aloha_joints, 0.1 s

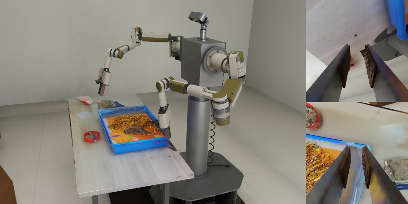R joints -2 48 -92 -103 -77 -137, 604 -334 223, 28 3 -96, 15 -99 1, 18. L joints 13 47 -115 -86 91 -40, 345 281 134, -16 4 -99, -53 -85 5, 21. Camera 940 1678 890, -32 -88 -34, -94 34 0
[0.220, 0.812, -2.014, -1.496, 1.588, -0.697, 0.26, -0.032, 0.834, -1.612, -1.798, -1.346, -2.386, 0.21]

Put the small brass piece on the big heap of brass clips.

[0.218, 0.796, -2.031, -1.510, 1.601, -0.699, 0.26, -0.032, 0.834, -1.612, -1.798, -1.346, -2.386, 0.22]
